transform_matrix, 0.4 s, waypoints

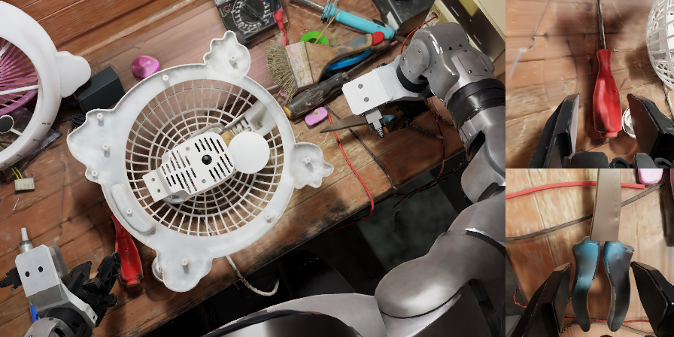R 257 -289 37, -3 16 -99, 100 -1 -3, 51. L 190 159 62, 59 -35 -73, -11 -93 36, 40. Camera 67 -11 778, 23 -9 -97, -36 -93 0
right matrix: 0.012 0.999 -0.030 0.257 0.987 -0.007 0.163 -0.289 0.162 -0.032 -0.986 0.037; gripper: 0.051
left matrix: 0.802 -0.114 0.587 0.190 0.129 -0.926 -0.355 0.159 0.584 0.360 -0.728 0.062; gripper: 0.040

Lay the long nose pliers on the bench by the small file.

right matrix: -0.001 1.000 -0.021 0.255 0.995 0.003 0.095 -0.300 0.095 -0.020 -0.995 0.024; gripper: 0.035
left matrix: 0.803 -0.113 0.586 0.190 0.128 -0.926 -0.354 0.159 0.583 0.359 -0.729 0.062
